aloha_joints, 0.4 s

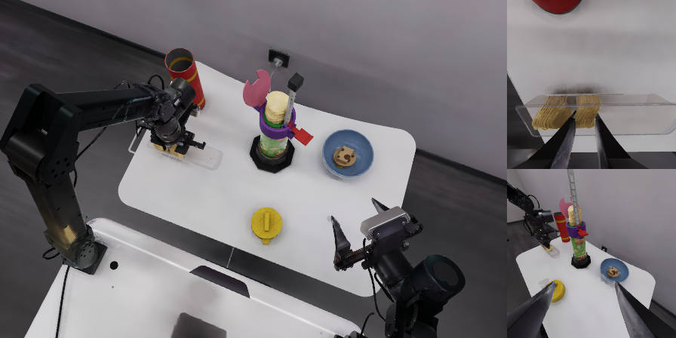R joints -5 40 22 -9 -45 -22, 257 -211 242, 69 64 -34, 68 -73 0, 87. L joints -12 111 65 -41 -1 -11, 322 236 39, -1 0 -100, -1 -100 0, 26. Camera 75 -68 912, 28 10 -95, 34 -94 0
[-0.201, 1.939, 1.130, -0.711, -0.025, -0.200, 0.30, -0.084, 0.698, 0.390, -0.162, -0.792, -0.389, 0.99]

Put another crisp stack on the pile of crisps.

[-0.190, 1.786, 1.179, -0.880, 0.013, -0.237, 0.27, -0.084, 0.698, 0.390, -0.162, -0.792, -0.389, 1.00]
